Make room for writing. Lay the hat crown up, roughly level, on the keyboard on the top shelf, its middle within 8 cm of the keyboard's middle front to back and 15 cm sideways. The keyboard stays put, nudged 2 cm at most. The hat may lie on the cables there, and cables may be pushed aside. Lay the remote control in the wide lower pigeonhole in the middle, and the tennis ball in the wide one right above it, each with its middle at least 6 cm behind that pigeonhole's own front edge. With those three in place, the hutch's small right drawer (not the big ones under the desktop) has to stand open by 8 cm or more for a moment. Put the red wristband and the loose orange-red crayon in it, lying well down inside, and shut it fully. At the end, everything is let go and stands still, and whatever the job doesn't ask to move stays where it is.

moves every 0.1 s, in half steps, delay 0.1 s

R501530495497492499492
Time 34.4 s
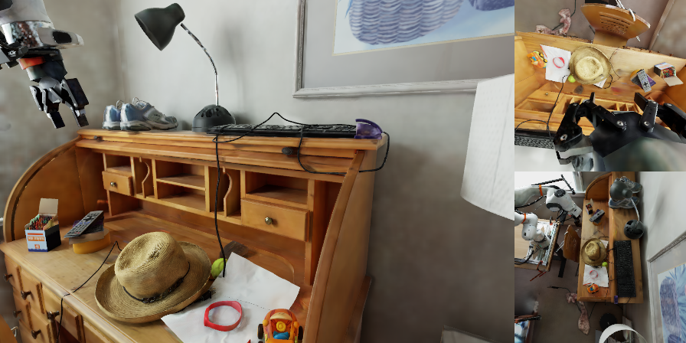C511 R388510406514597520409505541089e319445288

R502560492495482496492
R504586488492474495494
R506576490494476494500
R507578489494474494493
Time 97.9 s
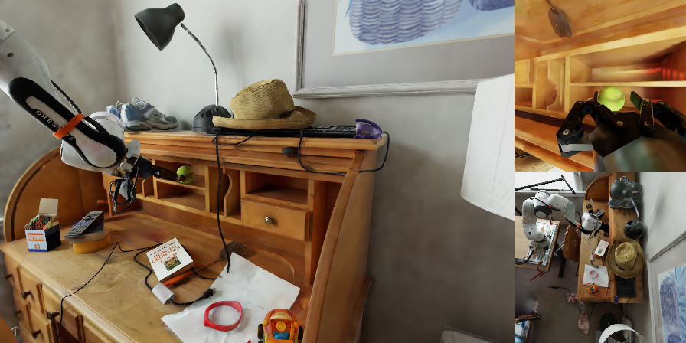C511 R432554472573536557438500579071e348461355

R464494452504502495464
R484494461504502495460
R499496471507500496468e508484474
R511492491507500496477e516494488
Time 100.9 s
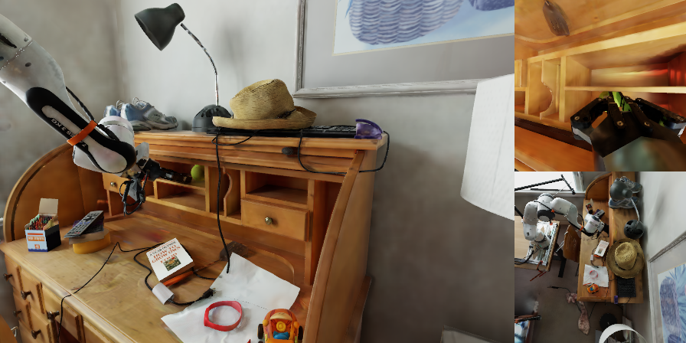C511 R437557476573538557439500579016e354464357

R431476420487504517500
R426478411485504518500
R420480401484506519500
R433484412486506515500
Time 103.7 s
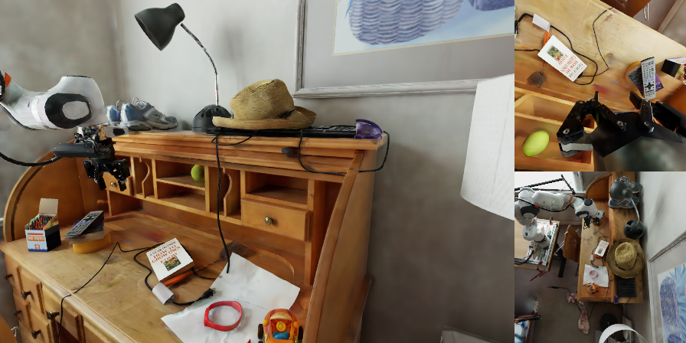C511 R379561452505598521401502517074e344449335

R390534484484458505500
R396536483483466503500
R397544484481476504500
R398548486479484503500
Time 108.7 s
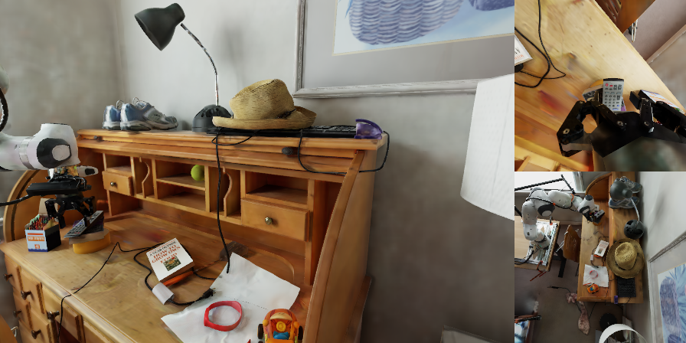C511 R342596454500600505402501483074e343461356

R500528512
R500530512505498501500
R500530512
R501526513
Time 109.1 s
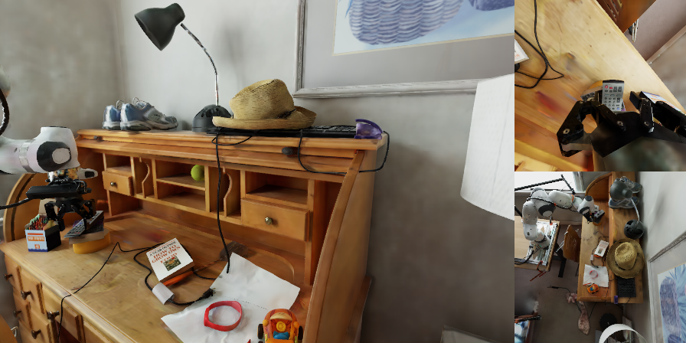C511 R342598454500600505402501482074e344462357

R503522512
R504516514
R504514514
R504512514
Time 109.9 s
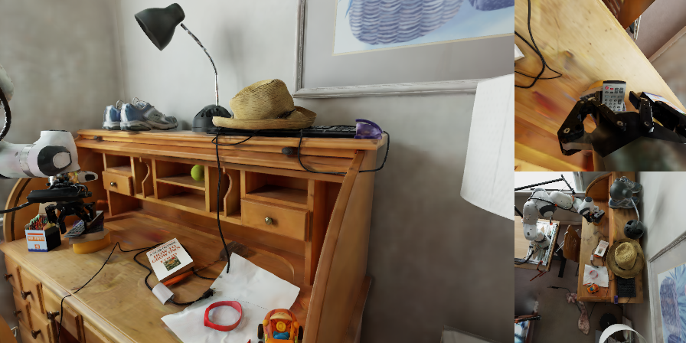C511 R342600455499600507402500482066e344463358

R501500509500500500460
R498498508500500500460
R497498507500500500460
R496498505500500500460
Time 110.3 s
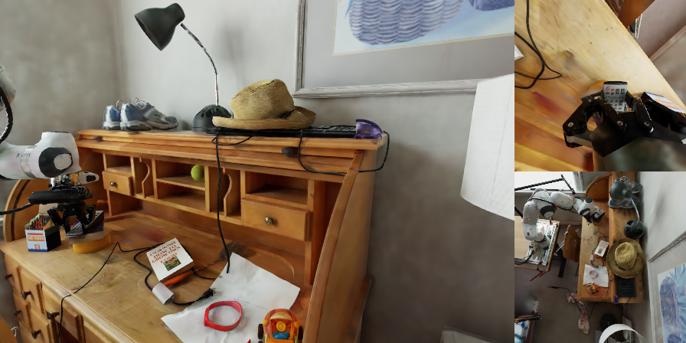C511 R343601455499600507402500482049e345463359

R498498504500500500460
R498498504
hold
hold
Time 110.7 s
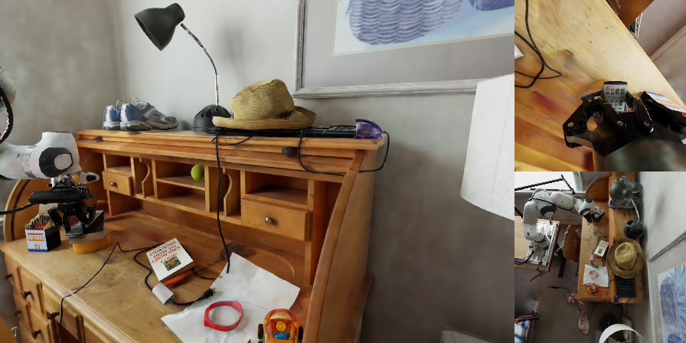C511 R342601456499600507402500482049e345464359

hold
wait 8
R501482497
R499466498
R499450498
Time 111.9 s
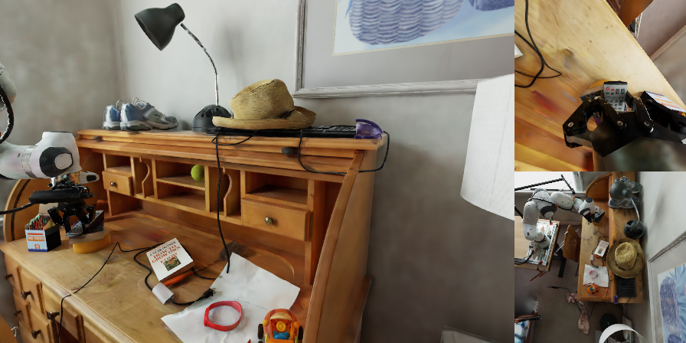C511 R342601456499600507402500482049e345463359

R501436497
R501448495
R502464492
R503480489
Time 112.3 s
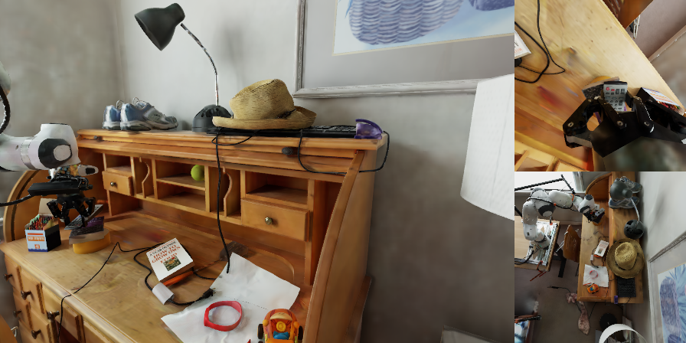C511 R342594457500600507402501481049e344461357

R501492490
R501494490
R501494490
R498494489
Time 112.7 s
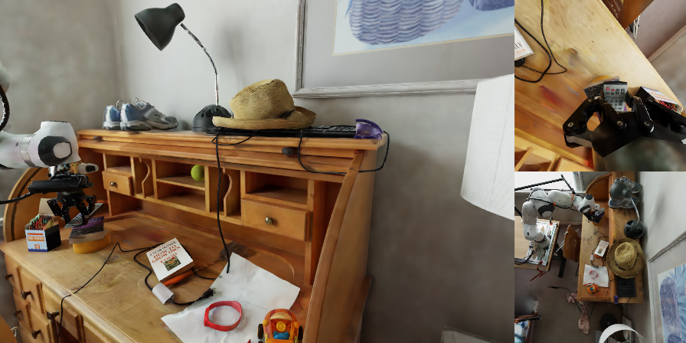C511 R343593457500600507402501482049e344461356

R497496490
R496496493
R498498497
hold
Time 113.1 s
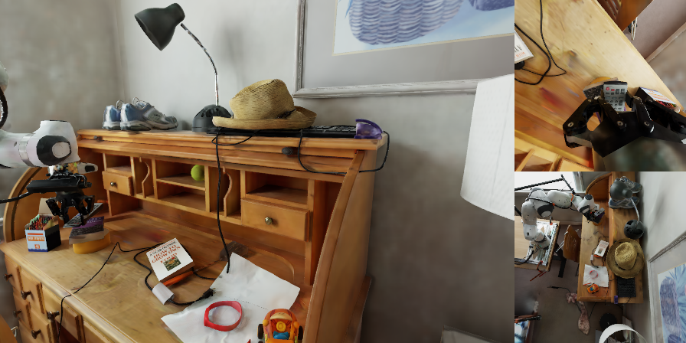C511 R342593456499600507402500483049e344460355

hold
hold
R502502503
R502502503
R502502503
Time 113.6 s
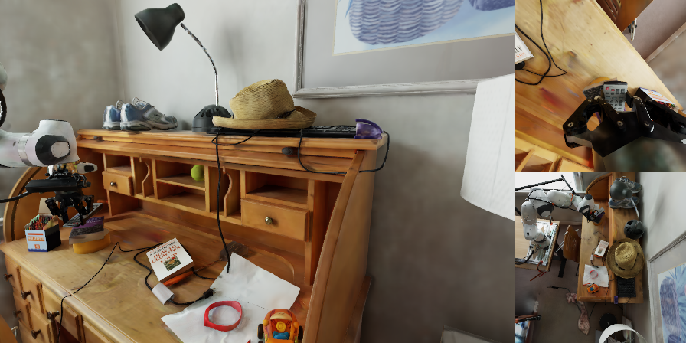C511 R342592455499600507402500482049e344460354

R502502503
R500502504
R500502504
R500502504
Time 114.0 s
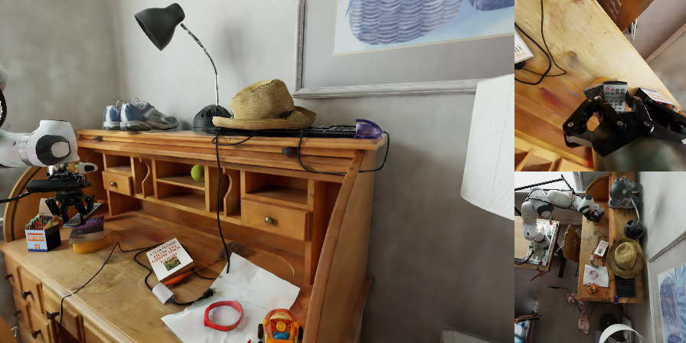C511 R342592456499600507402500482049e344459354

R500502504
R500502504
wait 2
R506456494
R512408488500504500490
R534372479503506501490
R555348467502508499490
R574372460504508500490
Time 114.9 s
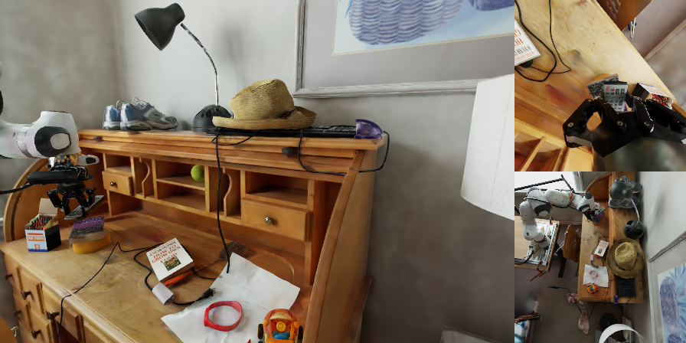C511 R346580457498599510401500484050e344456348

R583408455504508500490
R583442452504506500490
R559470458
R559482458501504502490
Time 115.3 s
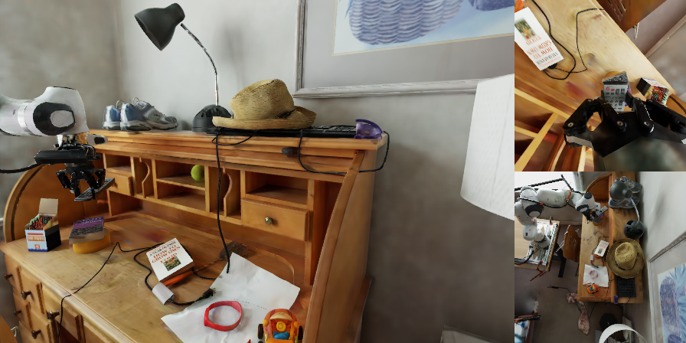C511 R358568454499599514401500488050e343451340

R562486456503504501490
R576484452505504501490
R562486460506504499490
R563490453506504499490
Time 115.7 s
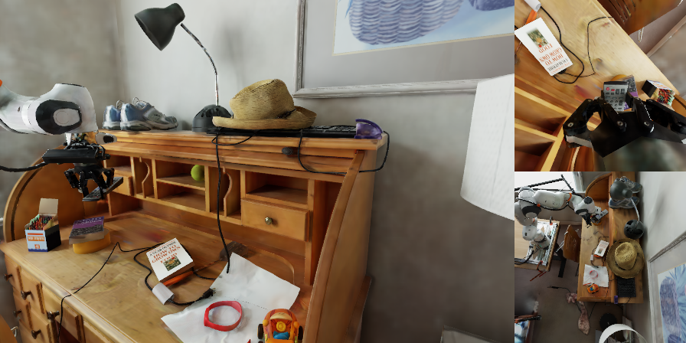C511 R368567449498599516401499490050e344449336

R560496448
R566500439504502500490
R554498449
R559502451503502498490
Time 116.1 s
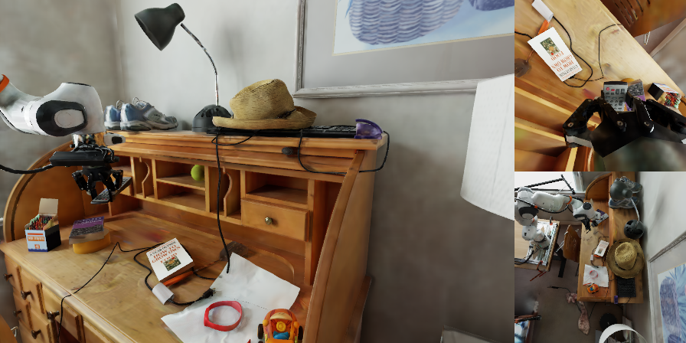C511 R378567443498598518400499492050e345448333

R560506452503502498490
R568510450504502500490
R554508458
R560516464
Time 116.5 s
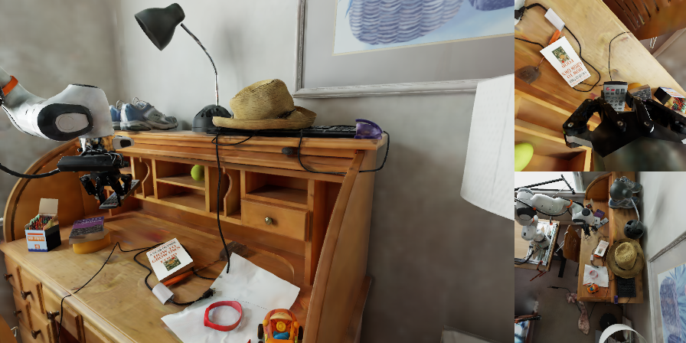C511 R390569436498598520400499493050e346448331

R561524470502502499490
R569532475
R557532482
R561538496503502501490
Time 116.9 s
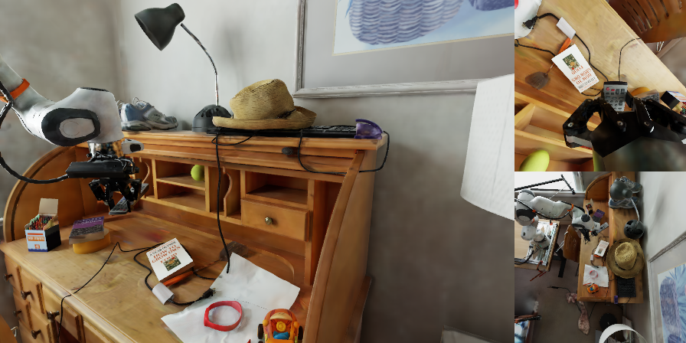C511 R400572431499598520400500494050e349448331

R566542509
R571544518504500500490
R573542545510500501490
R571540567514500501490
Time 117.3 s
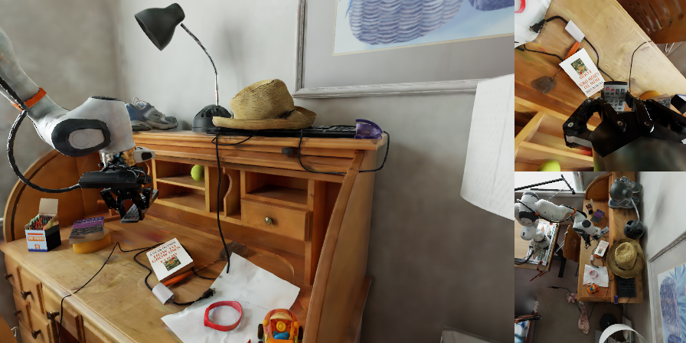C511 R408577430499598522400501495050e353450334

R553530566513500502490
R546526580515498502490
R542522589521498504490
R540506590531498505490
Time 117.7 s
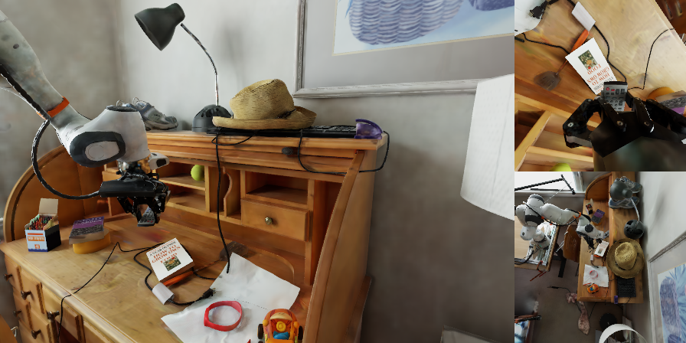C511 R416582437500596529400501495050e360455339

R541494585540498504490e554534517
R540480574547498505490e556528497
R537470566549498503490
R534462564551498504490
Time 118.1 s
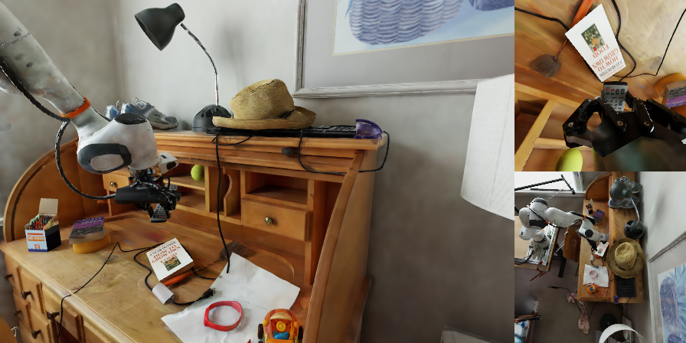C511 R421581447498588547400500495050e367459340

R533454567553500503490
R535450570556500504490
R537448573558498503490
R536460572550498502490
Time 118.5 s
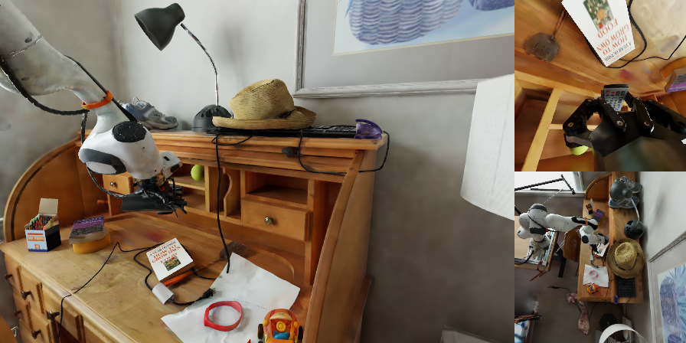C511 R425576453497574567400500495050e377462335

R538472571541500503490
R532496565525500503490
R523512561509500504490
R512522556498500501490
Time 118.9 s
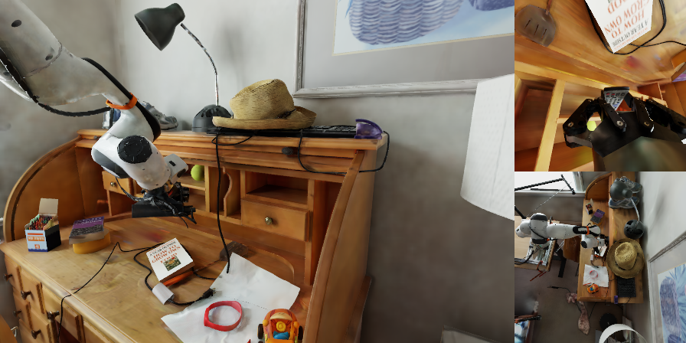C511 R429574458496562578400500495049e388469330

R507526551493500500490
R503516545493502500490
R503506536
R505496527
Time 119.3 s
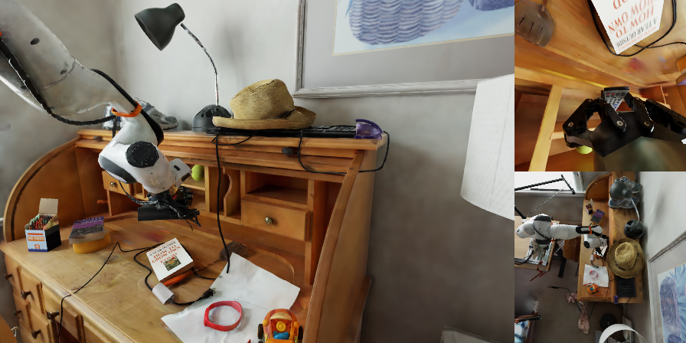C511 R430579462496564577400501494049e389473334

R506494522
R507494519500502504521
R507494519500502504521
R502494520500500504521
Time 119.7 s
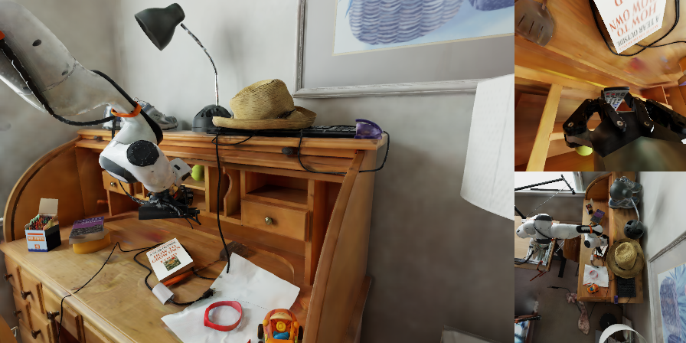C511 R430579463497565576400501495052e389473335

R497498514502500503515
R495504508499498503506
R496506500
R498504497
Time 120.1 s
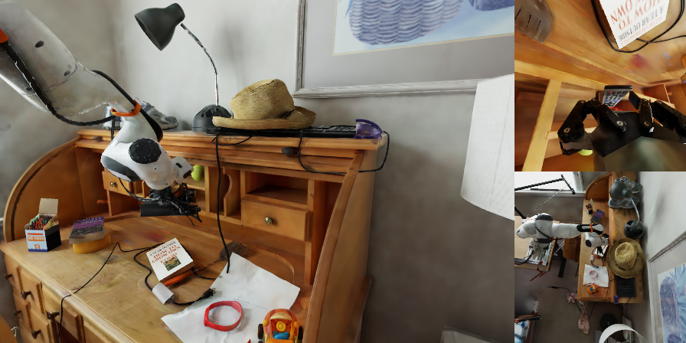C511 R431578465497564576400501495070e388473337

hold
hold
hold
hold
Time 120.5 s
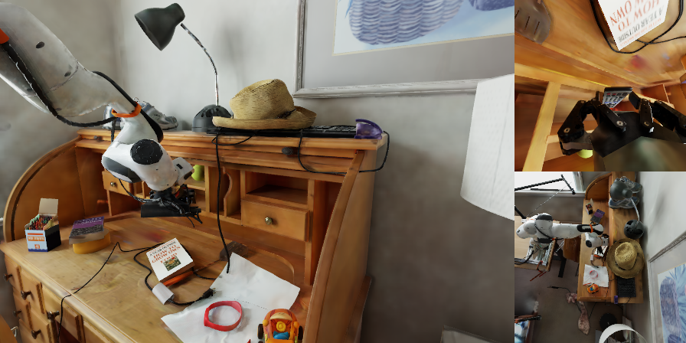C511 R431578465496565576400500495070e388473337

hold
R500478481
R501458462
R489446451500504500489
R473442439496510500489
R443458448492518502472
R421478461488524500481
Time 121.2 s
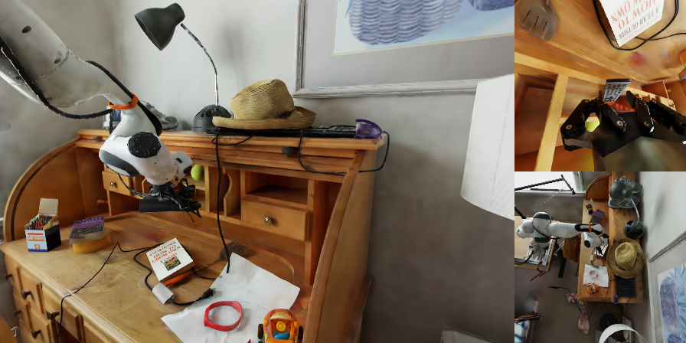C511 R431572462497564577400500497059e386469334

R411498472486528499462
R414512477485526498472
R439516476486518497481
R466528483491512496478
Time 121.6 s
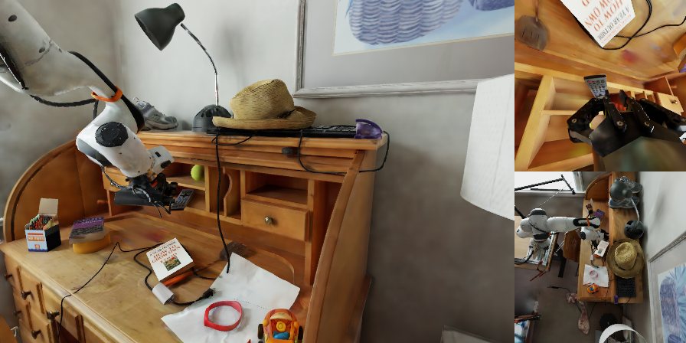C511 R419570461507567574401498511026e382466334

R488538488493508497487e589580477
R499544494495508499489e592584478
R502536499e575570481
R503532498499506503491
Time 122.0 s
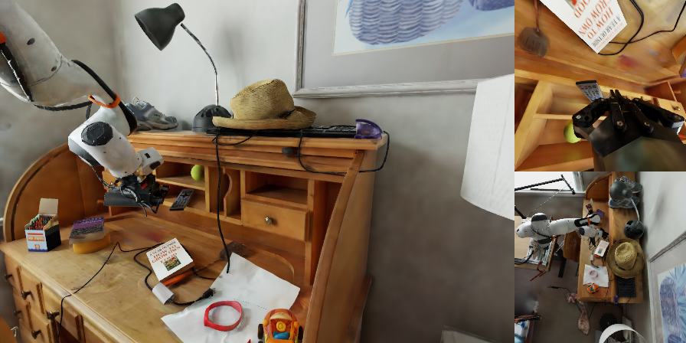C511 R416575461510570571401500514009e389472333

R501520497498504501491
R500510500499504498493
R501508502499506498500
R502510503499506498500e504510507
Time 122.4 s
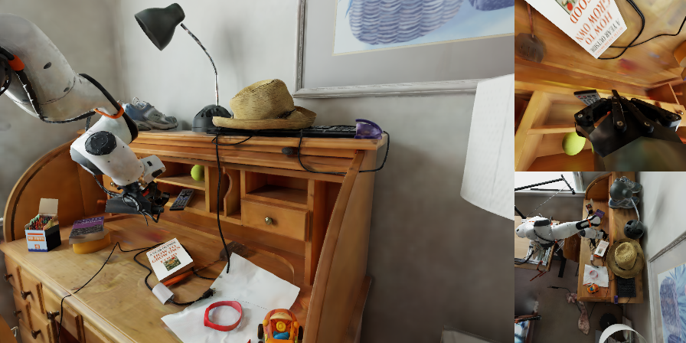C511 R416578461510570571401499515000e393477333

R501512502499506498500e501506509
R501510497496504498500
R495508491496504498500
R495502491e495496503
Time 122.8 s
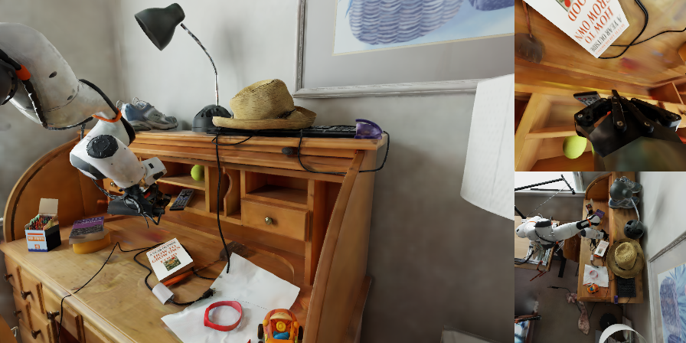C511 R417580463511570571401498517000e394479334

R498496489
R500496488
R500496488
R498496489
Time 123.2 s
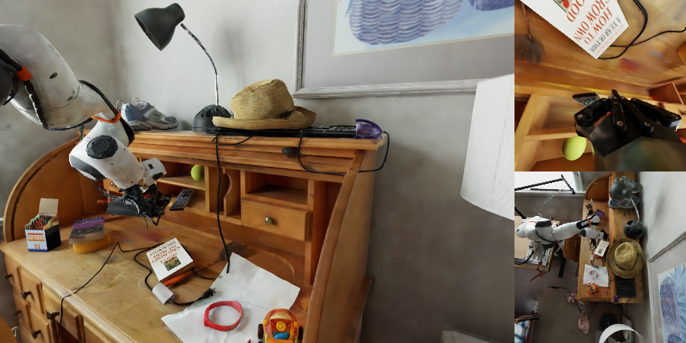C511 R417580463511570571401499517000e394479335

R497496490
R496496493
R497496495
R499496498
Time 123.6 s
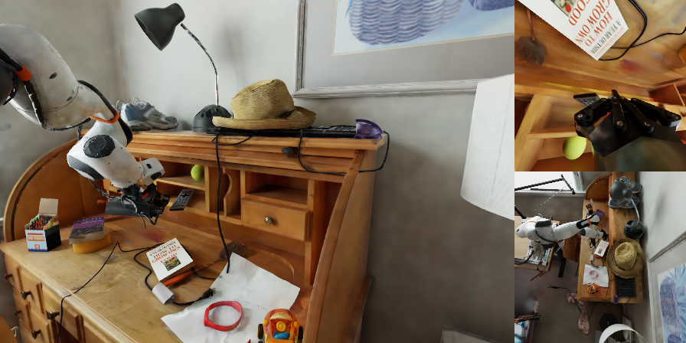C511 R416580462513571570402500518000e394479335

R501496497
hold
hold
hold
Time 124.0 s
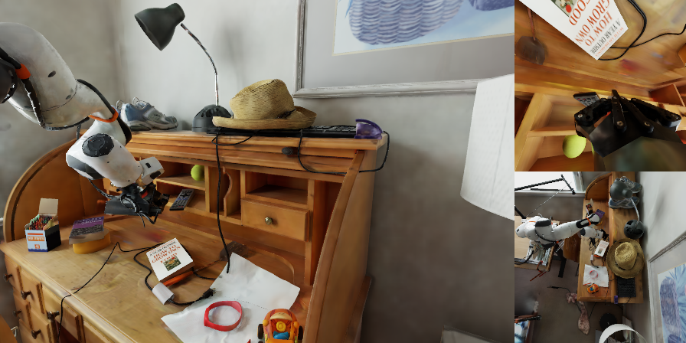C511 R416580461513571570402500518000e394479335

hold
hold
hold
hold
hold
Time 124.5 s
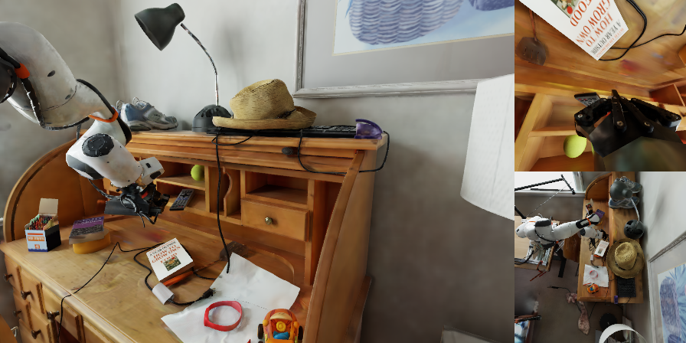C511 R416580461513571570402500518000e394479334

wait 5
R519502505503498501500
R536504506506496499500
R553504508508496498500
R565506508508496498500e518516487
